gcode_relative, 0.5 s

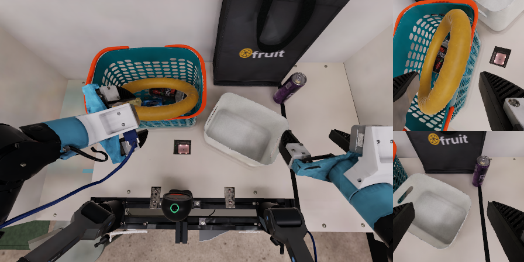R 206 -280 318, 76 3 -65, 4 -100 -1, 94. L 265 131 285, 51 -36 -78, -86 -29 -42, 77. Camera 110 -25 692, 27 1 -96, 1 -100 0

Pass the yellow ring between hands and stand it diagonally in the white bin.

T2 G91 G1 X0.1 Y-14.6 Z-4.8 A2.0 B-0.6 C-5.3 S76.0
